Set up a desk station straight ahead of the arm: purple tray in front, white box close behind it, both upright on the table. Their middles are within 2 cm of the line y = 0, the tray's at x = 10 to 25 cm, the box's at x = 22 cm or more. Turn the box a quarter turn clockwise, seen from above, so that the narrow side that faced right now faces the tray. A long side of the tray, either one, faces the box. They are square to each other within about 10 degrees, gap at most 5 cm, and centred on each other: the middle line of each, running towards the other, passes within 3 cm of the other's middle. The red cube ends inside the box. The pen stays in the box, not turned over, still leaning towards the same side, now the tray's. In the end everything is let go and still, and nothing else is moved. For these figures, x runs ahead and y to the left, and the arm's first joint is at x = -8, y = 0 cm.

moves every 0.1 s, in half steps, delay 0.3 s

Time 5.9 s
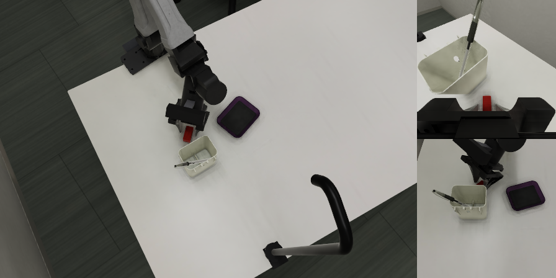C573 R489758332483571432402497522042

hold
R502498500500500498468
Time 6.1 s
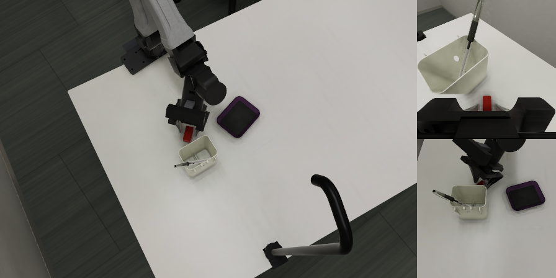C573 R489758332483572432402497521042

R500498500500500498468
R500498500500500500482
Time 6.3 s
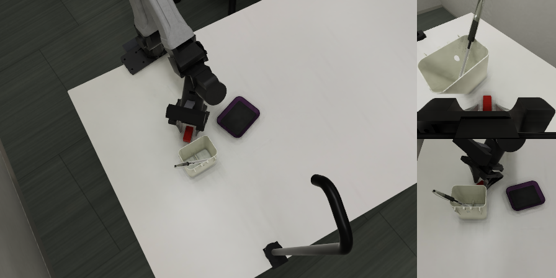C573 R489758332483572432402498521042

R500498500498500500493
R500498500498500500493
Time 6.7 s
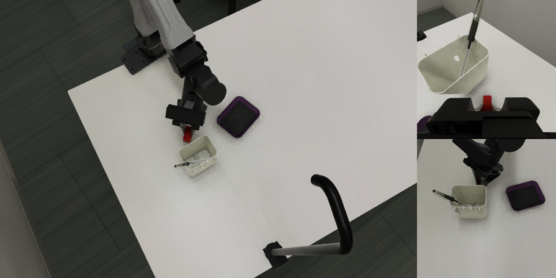C573 R489758332484572432402498521017

R518366471482494484490
R525316462485482480490
R530296456489470477490
R528330464510454483490
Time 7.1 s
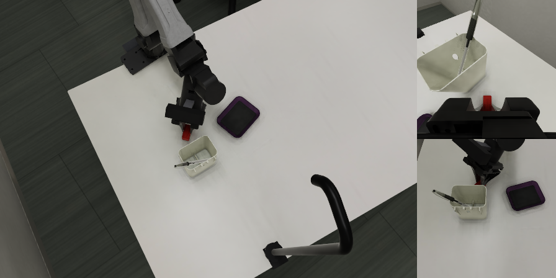C573 R488754334483573434402496520017

R529366472525442489490
R541402462533432490490
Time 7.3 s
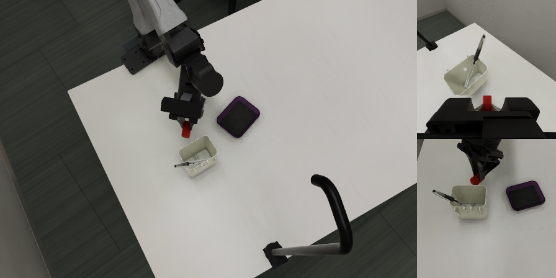C573 R489737329490571431402503517017

R552430453535424489490
R557462444535422487490
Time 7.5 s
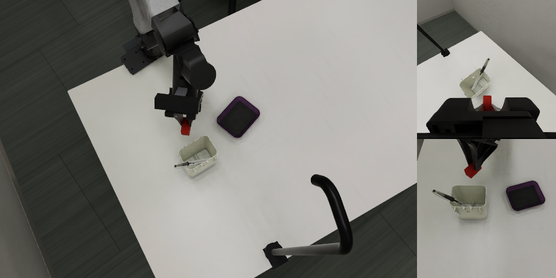C573 R489728328497575433401505510017

R560480438532420486490
R555500446531424488490
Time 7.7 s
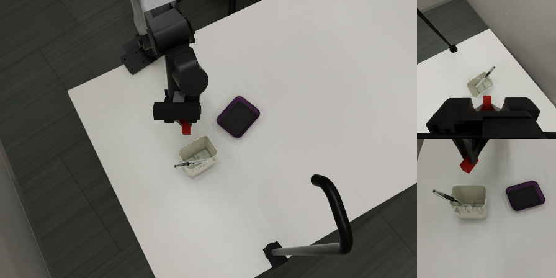C573 R491719324509583445400506493017

R551514457529428488490
R535524475517444490490
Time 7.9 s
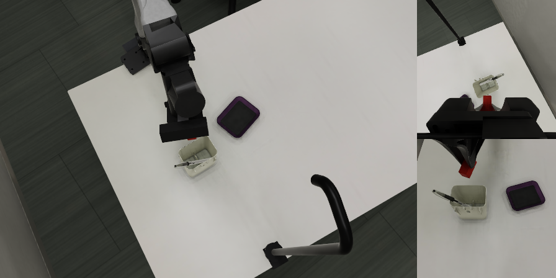C573 R494718319519589459403510477017

R526530482505462489490
R513524490499478492490
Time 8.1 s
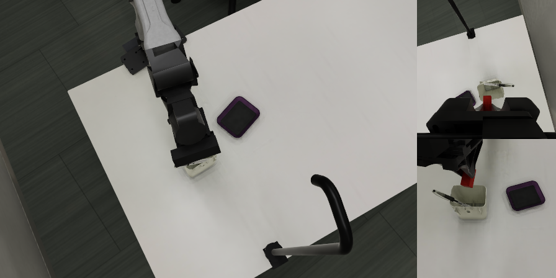C573 R497720316527593474409516461017

R507524495499488496490
R502522502504494499490
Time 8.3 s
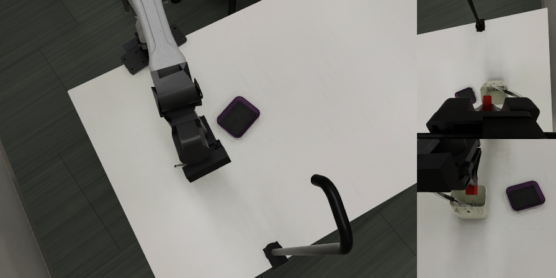C573 R499723314532592480415519452017

R500516500
R502510498
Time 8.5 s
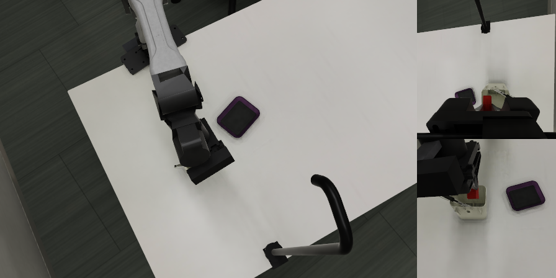C573 R500724314535592479416520449017

R502510498
R502510498
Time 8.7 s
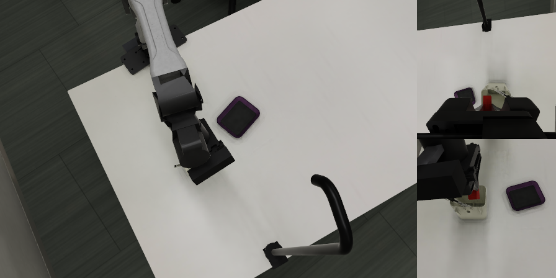C573 R500725314535592480417520448017

R502510498
R502510498
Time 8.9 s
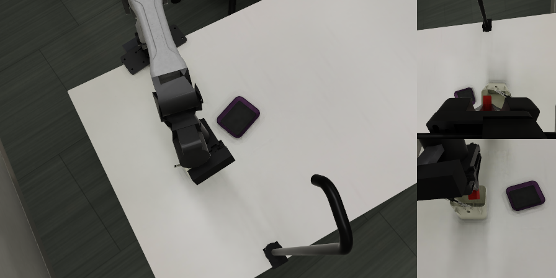C573 R500725314535592480417520447017

R500508498
hold
hold
